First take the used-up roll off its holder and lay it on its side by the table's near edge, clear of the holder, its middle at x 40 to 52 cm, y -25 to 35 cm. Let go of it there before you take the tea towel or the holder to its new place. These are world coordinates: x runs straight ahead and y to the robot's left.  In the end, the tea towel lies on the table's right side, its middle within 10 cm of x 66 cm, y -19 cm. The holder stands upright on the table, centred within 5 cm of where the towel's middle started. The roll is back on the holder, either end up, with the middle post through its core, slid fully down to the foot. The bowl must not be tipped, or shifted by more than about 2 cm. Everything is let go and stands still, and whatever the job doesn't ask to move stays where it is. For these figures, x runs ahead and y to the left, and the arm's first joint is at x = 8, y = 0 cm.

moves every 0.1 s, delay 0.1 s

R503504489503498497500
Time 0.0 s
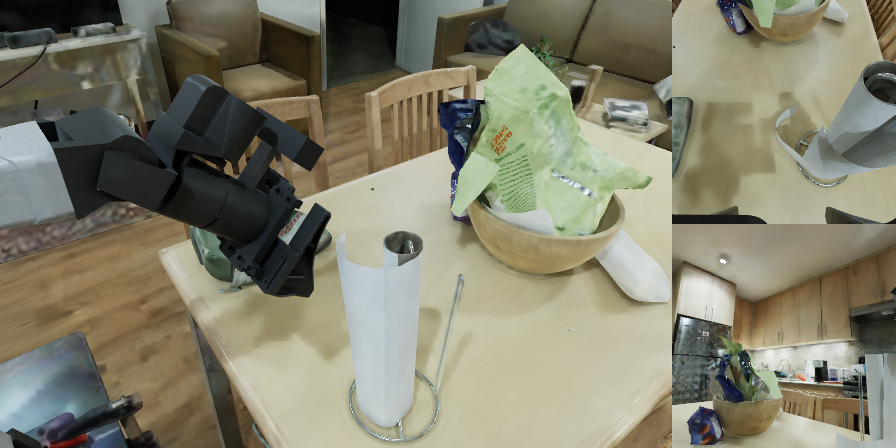C536 R487594356558568544561500421074

R507509478506495495500
R510516467509492492500
R510522463510489492500
R508522475509486492500
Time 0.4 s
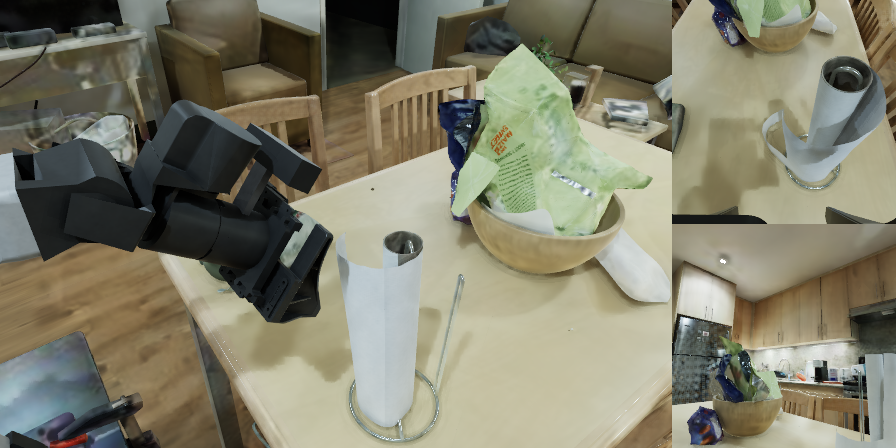C536 R490595347563561548560501420074

R510520482511483491500
R514519484512481489500
R511516488511483490500
R515517490512482489500
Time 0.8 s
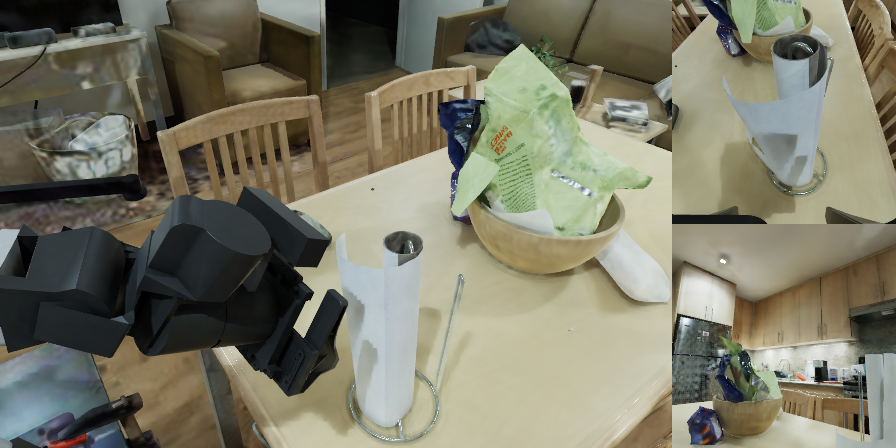C536 R495601335564550558565504424074

R520518493513480488500
R516520498511482491500
R520524496511484491500
R523521500513483489500
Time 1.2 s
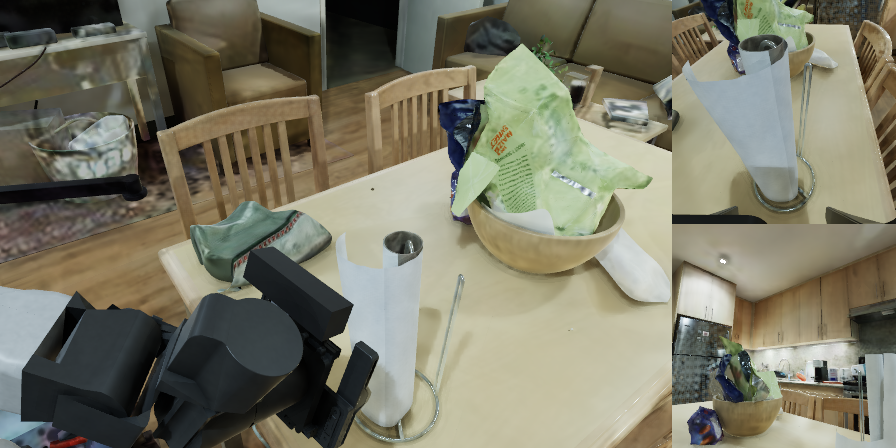C536 R502605329562537569573504432074

R521518501511485490500
R524520500512487490500
R524516504512487489500
R524516505512487489500
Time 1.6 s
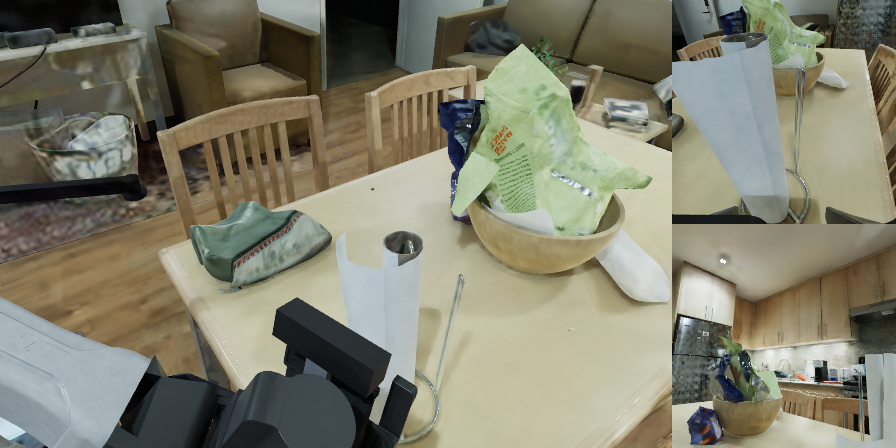C536 R511610328556523580581503442074

R520515504511490492500
R516509504509491493500
R514505504508492494500
R512504503507493495500
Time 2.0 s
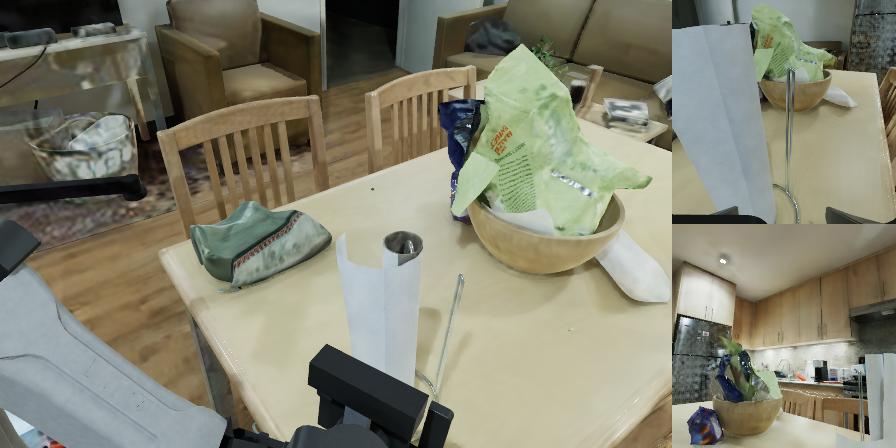C536 R519615329550511586586502449074

R511502501506495496500
R507501500504496497500
R506502500504497498500
R506505500504497499500
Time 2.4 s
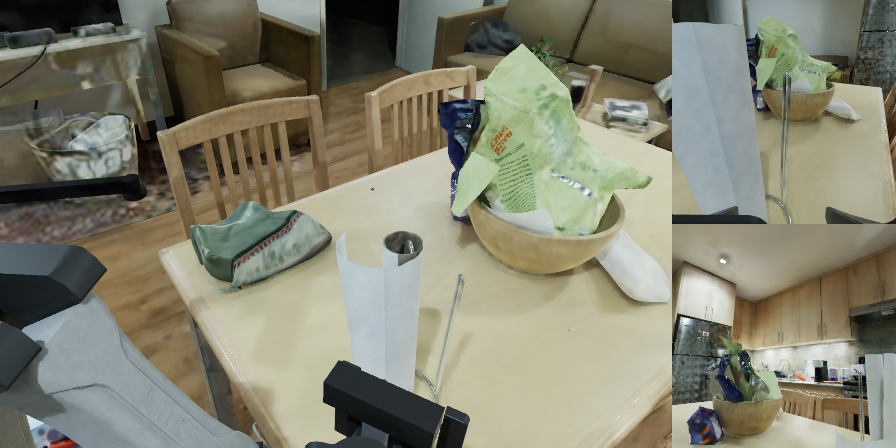C536 R523615330547504588588498453074

R507509500504497501500
R506510500504496502500
R504508500503497502500
R501507499502497502500
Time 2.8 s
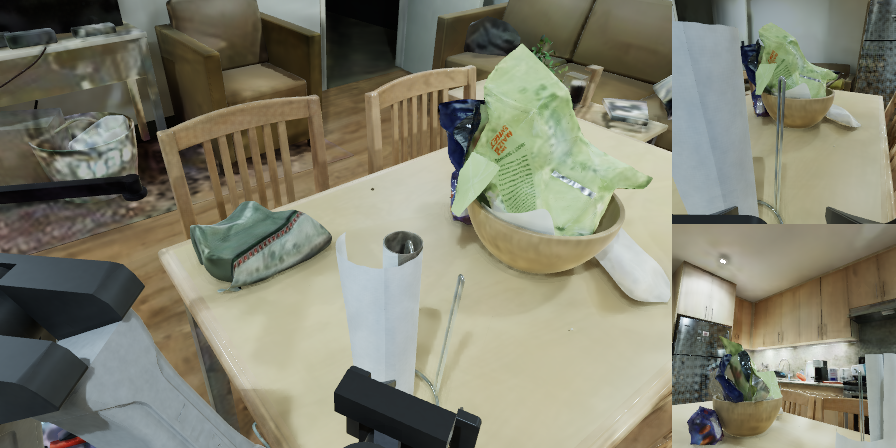C536 R526616330546501589589497454074

R498507499502498503500
R498509499501498504500
R498511499501499504500
R498511499501499505500
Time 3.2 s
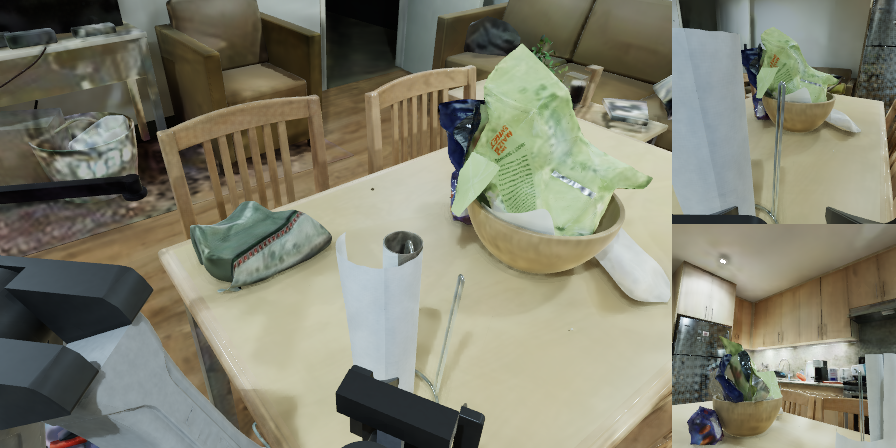C536 R526615330545499589589496455074

R498510499501499504500
R498507499501499503500
R498503499
hold
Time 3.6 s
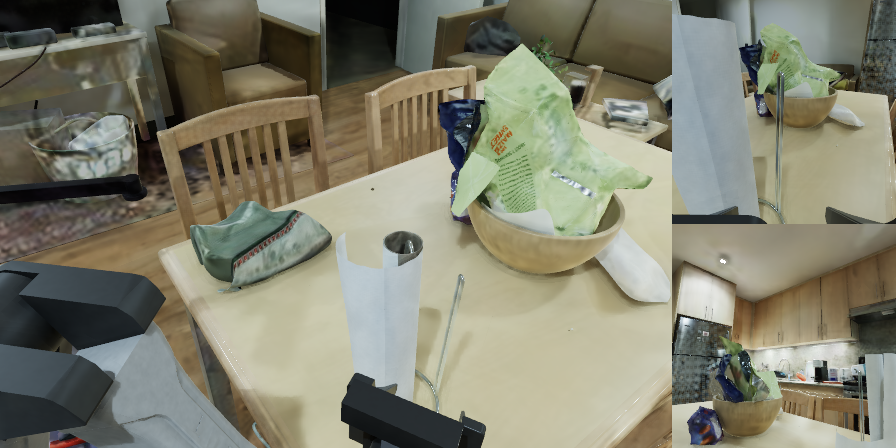C536 R526617330544500590590499456074

hold
hold
hold
hold
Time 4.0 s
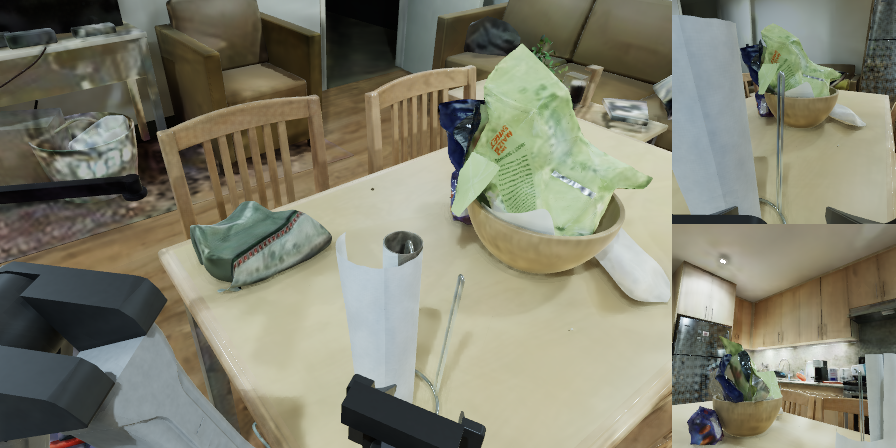C536 R525617330544500590590499456074

hold
R499502509500499501500
R499502518500498501500
R498503524500496501500
R498503528500496501500
R496503525500495500500
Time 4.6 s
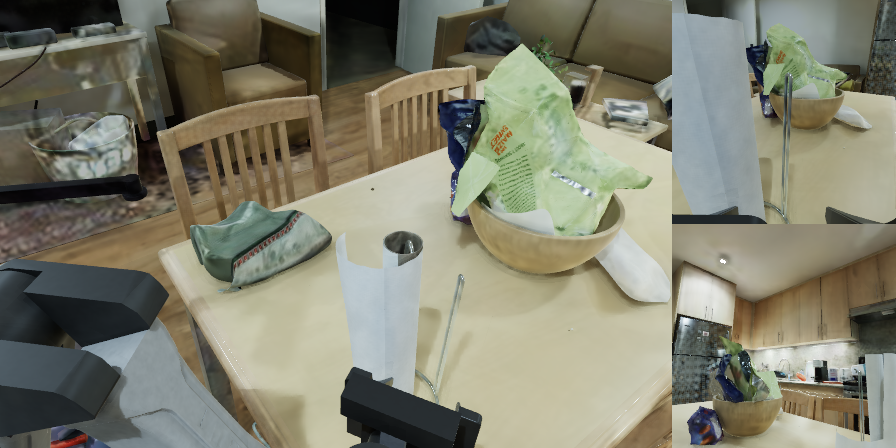C536 R524617333541500591591499459074

R496502521500496500500
R494501518500495500500
R492501519500494500500
R491501522500492500500
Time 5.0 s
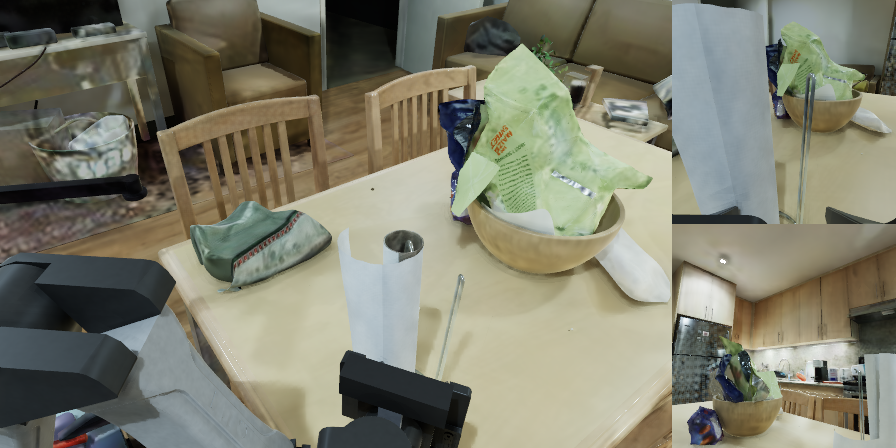C536 R523618339535500594594500465074

R490501525500491500500
R494501530500490500500
R499500532500491500500
R501499524500494500500
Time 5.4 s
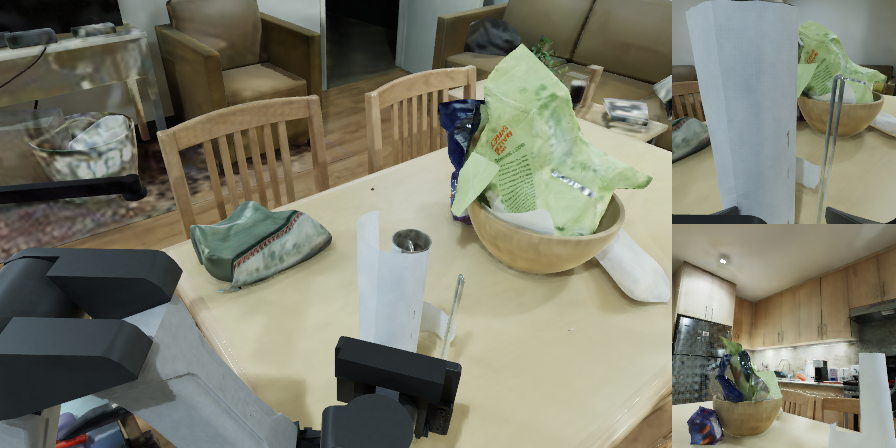C536 R521618346527500596596499473074

R502500521500495501500
R502502519500496502500
R504503520500496502500
R502503519499497503500
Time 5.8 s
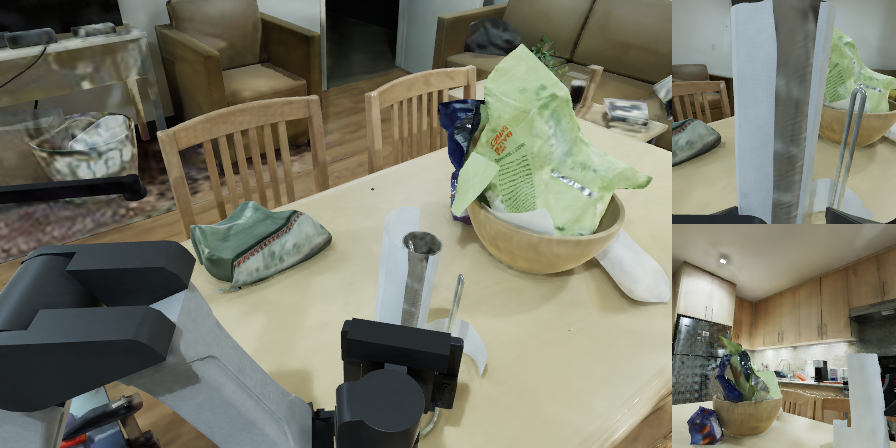C536 R522617352522499598598497478074

R502503516499498503493
R504504513499499504493
R505505512499499504500
R506506512499499504500
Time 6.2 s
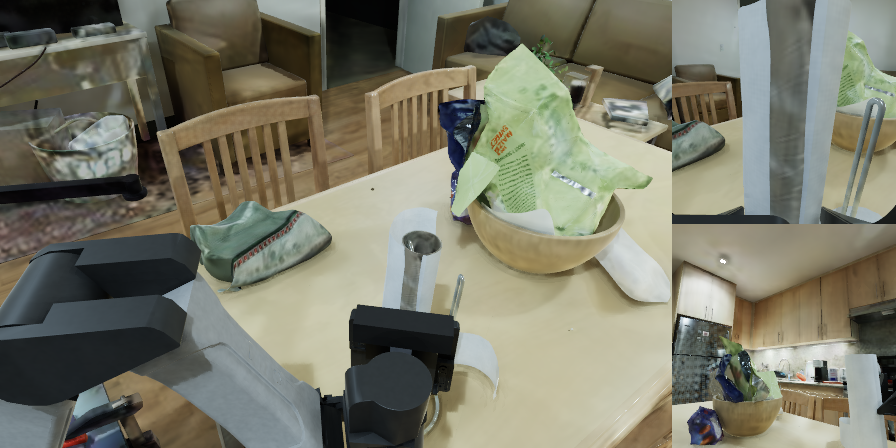C536 R522616356518499598598497482066

R504507511499499504500
R503507510499500504493
R502507508499501503493
R502506507499501503487
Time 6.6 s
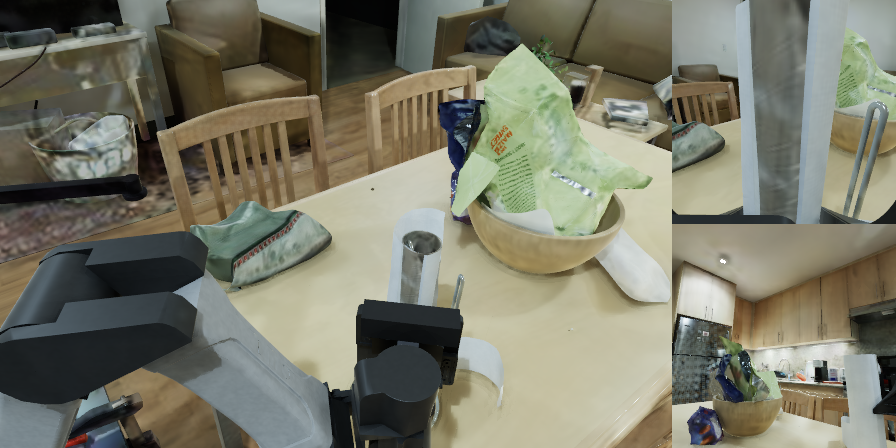C536 R523616358517499599599497483060

R503506506499501503487
R503506505499501503487
R503506505499502503487
R503506505499502503493
